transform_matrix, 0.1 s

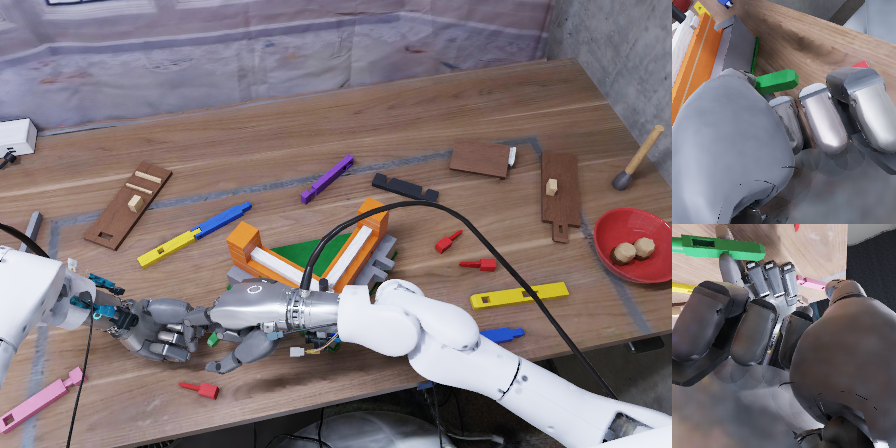R 354 215 145, -19 65 -74, -85 -49 -21, 25, tips -31 -140 247, -30 -176 249, -8 -135 151, 11 -139 143, 32 -146 135. L 436 187 70, -24 -97 -9, -7 11 -99, 10, tips -19 157 236, -18 174 237, 0 141 147, 18 145 139, 35 150 128. Camera 48 86 883, 55 -12 -83, -21 -98 0
right matrix: 0.494 -0.847 -0.194 0.354 -0.584 -0.489 0.648 0.215 -0.644 -0.207 -0.736 0.145; gripper: 0.025; thumb: -0.031 -0.140 0.247; index: -0.030 -0.176 0.249; middle: -0.008 -0.135 0.151; ring: 0.011 -0.139 0.143; little: 0.032 -0.146 0.135
left matrix: -0.968 -0.069 -0.240 0.436 0.231 0.111 -0.967 0.187 0.094 -0.991 -0.091 0.070; gripper: 0.010; thumb: -0.019 0.157 0.236; index: -0.018 0.174 0.237; middle: 0.000 0.141 0.147; ring: 0.018 0.145 0.139; little: 0.035 0.150 0.128

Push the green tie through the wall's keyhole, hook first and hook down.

right matrix: 0.494 -0.848 -0.193 0.354 -0.585 -0.488 0.648 0.215 -0.644 -0.207 -0.737 0.145
left matrix: -0.968 -0.069 -0.240 0.440 0.232 0.107 -0.967 0.181 0.093 -0.992 -0.088 0.071; gripper: 0.000; index: -0.019 0.175 0.237
